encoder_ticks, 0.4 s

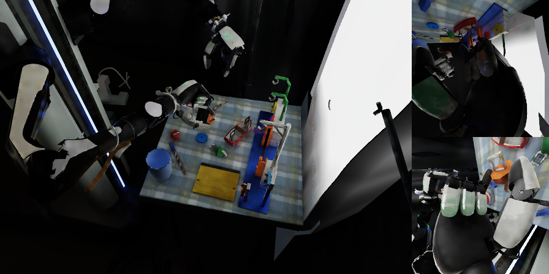R joints -23 -62 35 -72 1 -68, 390 6 141, 42 2 -91, -5 -100 -5, 35, tips 49 107 69, 59 54 81, 27 85 -4, 45 78 -12, 57 81 -32. L joints 42 -27 58 49 -29 -26, 372 239 157, -28 -83 -49, 96 -26 -10, 55, tips 35 -114 75, 40 -36 83, 18 -76 6, 34 -76 -8, 48 -75 -21. Camera 505 -573 815, -13 59 -79, 98 21 0
1789,1341,2449,1233,2055,1275,35,49,107,69,59,54,81,27,85,-4,45,78,-12,57,81,-32,2526,1741,2704,2602,1723,1751,55,35,-114,75,40,-36,83,18,-76,6,34,-76,-8,48,-75,-21

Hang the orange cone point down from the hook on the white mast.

1772,1438,2497,1493,2179,829,20,49,108,69,59,54,81,27,85,-4,45,78,-12,57,81,-32,2526,1741,2704,2602,1723,1751,61,35,-114,75,40,-36,83,18,-76,6,34,-76,-8,48,-75,-21
